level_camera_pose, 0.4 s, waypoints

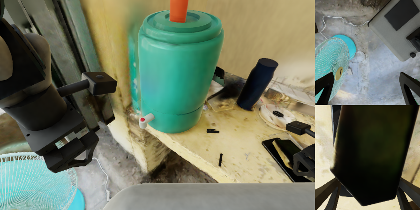R 449 467 199, 1 100 0, 94 -1 34, 72. L -156 251 153, 1 100 8, 72 5 -69, 89. Base. Camera 500, 0 71 71, 100 0 0
R612617300501600500594499534072 L461563288501600508572505431089 B500500500

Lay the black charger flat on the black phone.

R612618300501600501594499534090
